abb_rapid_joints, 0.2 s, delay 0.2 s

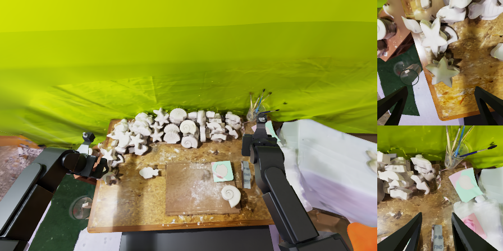R joints 8 7 15 -99 1 -21 49, 484 -206 169, 67 -14 -73, -9 -99 10, 42. L joints -10 -33 -1 89 33 -10 -71, 390 374 119, 13 -7 -99, -17 -98 5, 92. Torso joints 180. Base. Camera 218 24 727, 50 1 -87, 0 -100 -1
T_ROB_R: MoveAbsJ [7.8,7.3,14.5,-98.9,1.0,-20.7,49.1], vmax, fine, tool0;
T_ROB_R: g_MoveTo 41.8;
T_ROB_L: MoveAbsJ [-10.2,-32.7,-0.9,88.7,33.4,-9.9,-70.7], vmax, fine, tool0;
T_ROB_L: g_MoveTo 92.4;
Set_torso [180.0];
Set_base [0.0,0.0,0.0];

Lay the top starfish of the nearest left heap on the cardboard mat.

T_ROB_R: MoveAbsJ [-2.4,4.8,10.4,-88.3,1.1,-24.7,34.4], vmax, fine, tool0;
T_ROB_R: g_MoveTo 22.6;
T_ROB_L: MoveAbsJ [-10.7,-25.3,2.4,84.2,31.3,-1.0,-66.2], vmax, fine, tool0;
T_ROB_L: g_MoveTo 91.7;
Set_base [-0.2,0.0,0.0];
